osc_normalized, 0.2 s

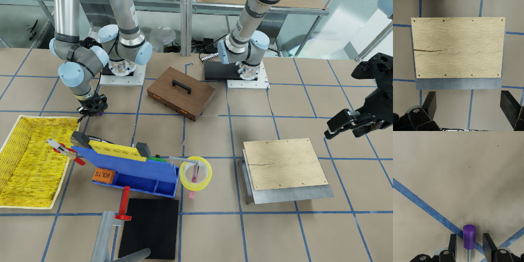R 320 -435 25, -14 -13 -98, 68 -73 0, 34. L 640 413 412, 0 0 -100, -8 100 0, 76. Camera 860 13 813, -48 5 -87, 1 100 5

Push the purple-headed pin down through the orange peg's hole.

[0.000, -0.001, -0.012, 0.000, 0.000, 0.000, 0.23, 0.000, 0.000, 0.000, 0.000, 0.000, 0.000, -0.74]
